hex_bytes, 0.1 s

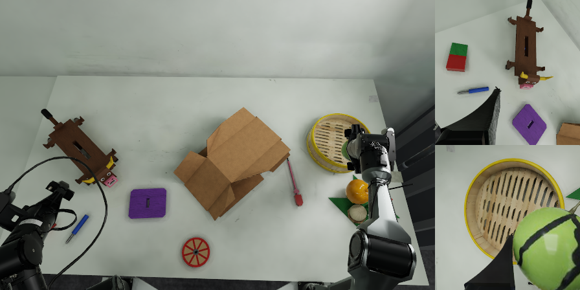R 418 791 350, 25 90 34, 3 35 -94, 72. L -415 644 152, -31 74 60, 62 -33 71, 100. Camera 943, -1 91 43, 100 2 0

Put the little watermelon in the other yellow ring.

86E871793808814881545800800800800800800000
